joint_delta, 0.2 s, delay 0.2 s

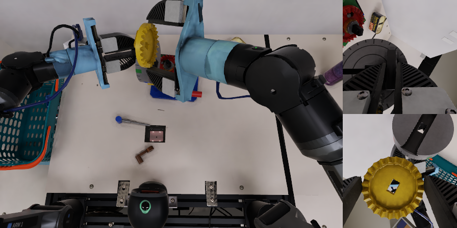R joints 31 84 -88 26 43 98, 350 13 343, 53 68 -51, -74 7 -67, 83. L joints -1 95 -67 -85 59 -9, 408 71 250, 42 -86 -29, 54 -2 84, 12. Camera 109 -27 685, 29 1 -96, 1 -100 -1

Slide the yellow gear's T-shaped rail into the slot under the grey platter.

R500500500502500500460 L495496497485527494488
